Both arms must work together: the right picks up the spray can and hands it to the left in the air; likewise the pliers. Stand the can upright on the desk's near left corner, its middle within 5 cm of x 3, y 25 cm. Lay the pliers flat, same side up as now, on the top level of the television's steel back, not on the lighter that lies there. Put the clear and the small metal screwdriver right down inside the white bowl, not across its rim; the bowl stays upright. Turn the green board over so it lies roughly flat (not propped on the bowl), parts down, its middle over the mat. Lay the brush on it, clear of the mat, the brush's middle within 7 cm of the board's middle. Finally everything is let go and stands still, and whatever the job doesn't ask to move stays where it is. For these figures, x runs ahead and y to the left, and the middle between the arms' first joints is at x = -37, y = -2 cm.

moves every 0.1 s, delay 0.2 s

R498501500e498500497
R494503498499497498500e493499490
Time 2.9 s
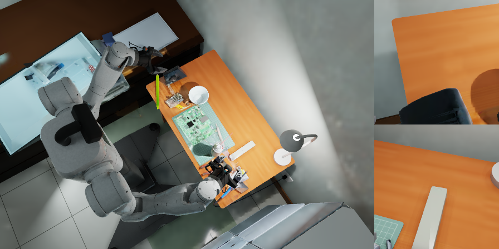C573 R550806300557559557571499430079e443801253 L470811431576561520527498404079e378801358

R487505497498494496500e487497480
R481508496498493495500e480495470
R474509498498491494500e475491463
R466509501499489494500e472485457
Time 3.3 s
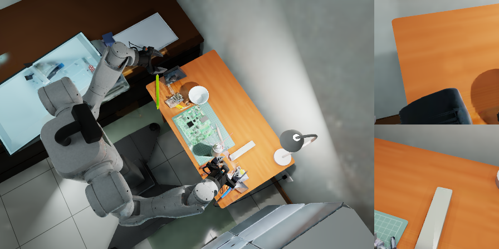C573 R547807300557556561575496434079e439800247 L470811431576561520527498404079e378801358

R460506504501489495500e470480454
R455505507504489497500e471474453
R452502510507489499500e473469454
R451500510508491502500e477465456
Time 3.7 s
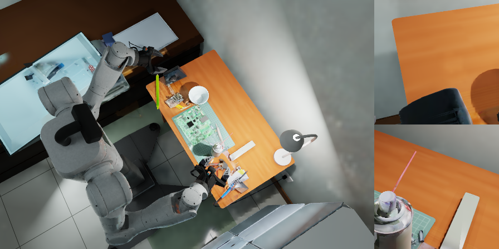C573 R536807301553550569582490444079e430795233 L470811431576561520527498404079e378801358

R452497509509493504500e481463460
R455495509510495506500e484463465
R461495507510497507500e489465471
R469496505509499507500e492470478
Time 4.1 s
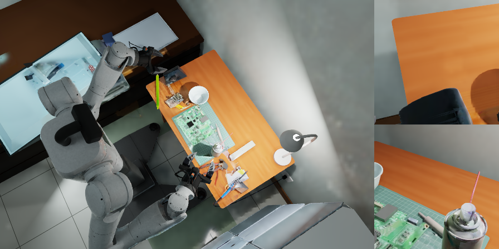C573 R516804307543537582589499454079e421780214 L470811431576561520527498404079e378801358

R477498502506500507500e495477484
R486500501503500505500e498486491
R494500500e499494496
R498501500
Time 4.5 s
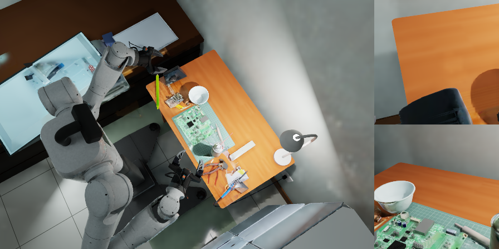C573 R505801309539531587589512456079e418770206 L470811431576561520527498404079e378801358

hold
hold
hold
L504502491501504502472
L508504482501509503472
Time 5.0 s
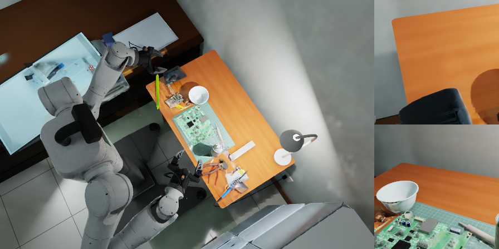C573 R504802309539531587589513456079e417768205 L470811431576561520527498404079e377801358

L516508466502517505483
L521512455503523508500
L524515447504527510500
L525513445504528509500e505494527
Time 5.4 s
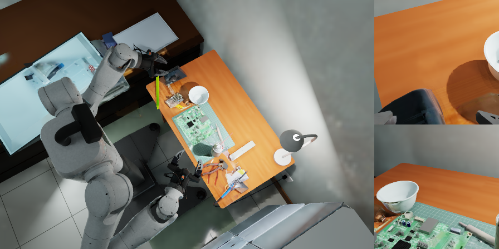C573 R504802309539531587589513456079e417768205 L474813421575565509510502401051e376800362

L526513444504528509500e512493529
L527513444504528509500
L526514445504527509500
L525515446504527509500
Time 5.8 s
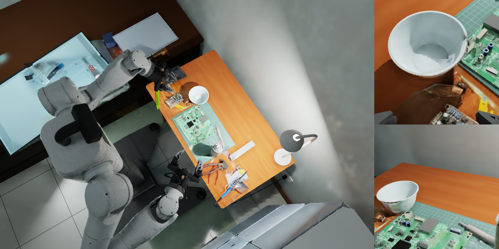C573 R504802309539531587589513456079e417768205 L484819398565575485471506405051e377797373

L524520448504526509500e534485528
L523525450504524509500e536485524
L519533453504522508500
L518535453503521507500
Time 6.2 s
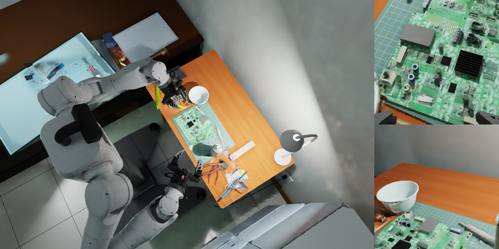C573 R504802309539531587589513456079e417768205 L494826376545583468437504422051e390793383

L513531464502516506500
L510523475502511504500e524490504
L504513489501505502500e511492508
L500505499
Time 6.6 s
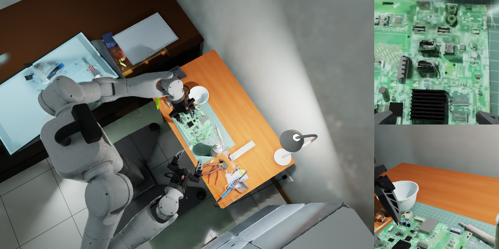C573 R504802309539531587589513456079e417768205 L501838360529587461419500441051e403791384

hold
hold
hold
L502502500
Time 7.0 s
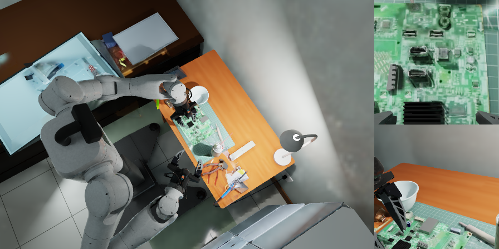C573 R504802309539531587589513456079e417768205 L501841358527588461417500444051e405789385

L503504500
L504504499
L503503499e504494507
L503503499e503493509
L502505502
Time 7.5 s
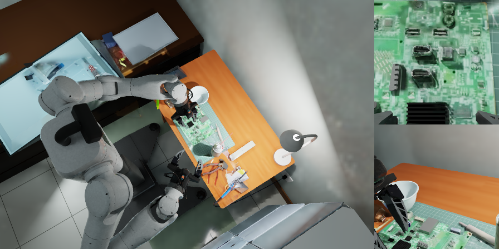C573 R504802309539531587589513456079e417768205 L502842358527588461417500444051e406789385

L502505500
L502504499
L502504499
L502505499e503496504
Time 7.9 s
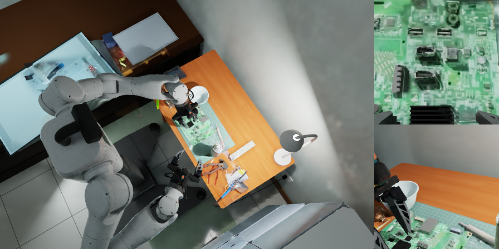C573 R504802309539531587589513456079e417768205 L503843358527588461417500444051e407787387

L501505499e503495505
L500504501
L500504500
L501505499
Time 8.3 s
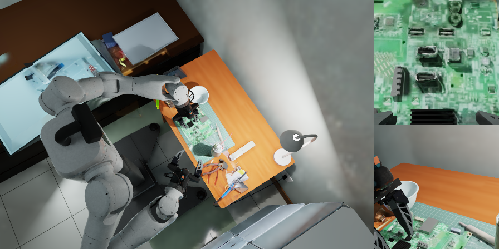C573 R504802309539531587589513456079e417768205 L504845358527588461417500444051e407786388

L500506498
L500504498
L499505498
L500506498
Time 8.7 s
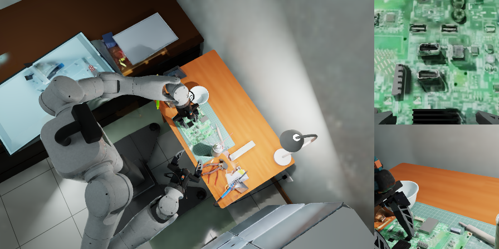C573 R504802309539531587589513456079e417768205 L504847358527588461417500444051e408786387

L499505498
L499505499
L499505499e501498503
L499505498e501498502
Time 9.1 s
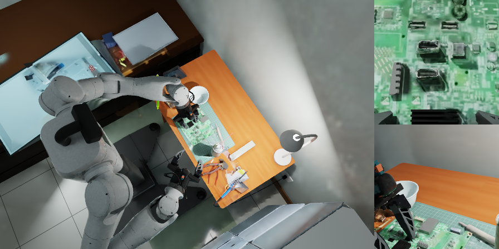C573 R504802309539531587589513456079e417768205 L504848358527588461417500444051e408787387

L499506501
L500500500
L500500500500500500500
hold
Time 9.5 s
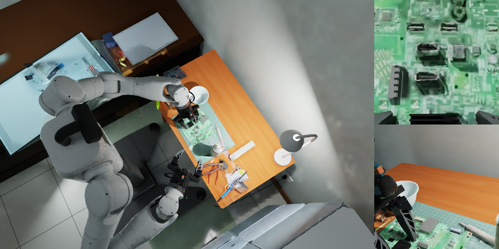C573 R504802309539531587589513456079e417768205 L505849357527588460417500444051e408786388

hold
L499501500500500500460
L499501500500500500460
L500501500500500500463
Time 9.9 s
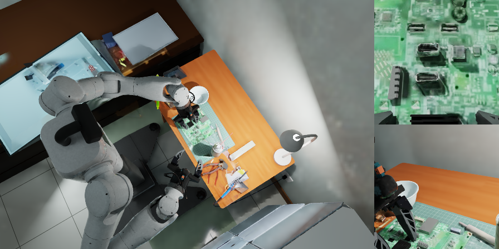C573 R504802309539531587589513456079e417768205 L505849357527588460417500444044e408786388

L500501500500500500465
L500501500500500500465
L500501500500500500465
hold
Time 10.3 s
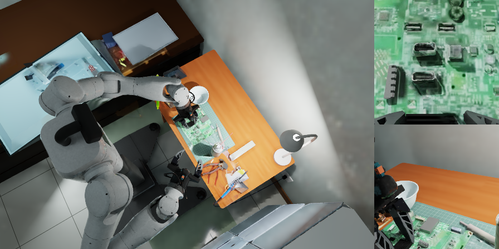C573 R504802309539531587589513456079e417768205 L505849357527588460417500444036e408786388

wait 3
L499496491
L498492482
L499480479
L501471482
L501462492497499496490
L500458499494497492490
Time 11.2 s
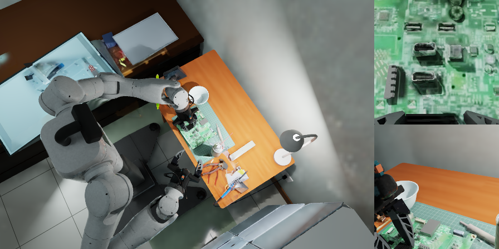C573 R504802309539531587589513456079e417768205 L503847353526588461418499443036e408787387

R497501508504501502460 L498457505489492487490
R494503516508503505460 L496457506485489483490
R490505527513505509474 L493462507482488481490
R488506533517506511493 L493466507481487480490
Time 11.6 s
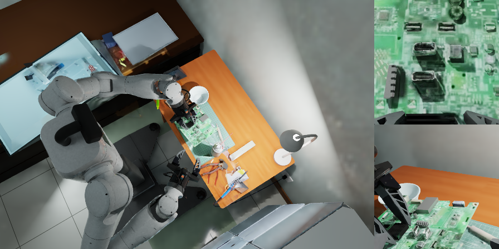C573 R503802311539529588588517455056e417770207 L503829351541578453422504437036e398789388

R487506536518506512500 L493476508481487481490
R487506537518506512500 L494481507482487481490
R487505537518506511500 L494486506482487482490
R487507536518506511500 L494487505483488483490
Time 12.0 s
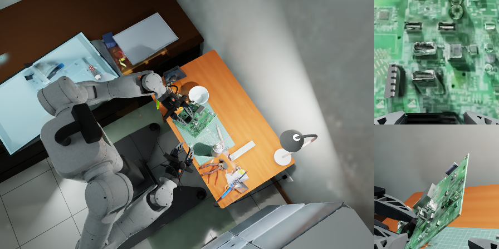C573 R499805323543515589580540455040e412778215 L502817354569549446436506423036e379795379

R489506530514505509500 L495492505487491488490
R491504523511503507500 L496495504491494492490
R497501512506502504500 L499496503496497496490
R499500505 L500498501
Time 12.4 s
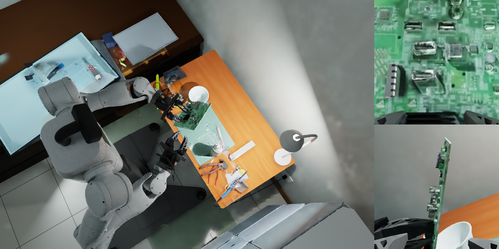C573 R494807336549502587569560460040e407785226 L500813356584521450449501414036e369799366

L501497501e502501495
L501496500
L501496500
L500497500
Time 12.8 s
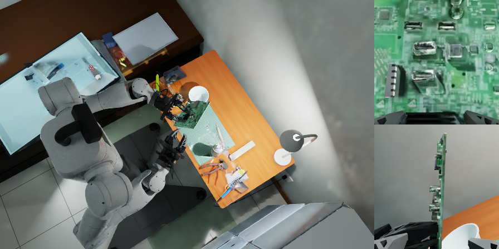C573 R493808338550500587567563461040e406786229 L499813357585519451450500413036e368799363

hold
hold
hold
hold
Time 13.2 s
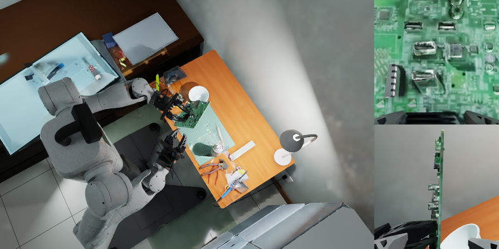C573 R493807338550500587567563461040e407786229 L499812357585518451450500413036e368799363

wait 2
R506501509
R511501518
R513500522
R512499521
R510499516
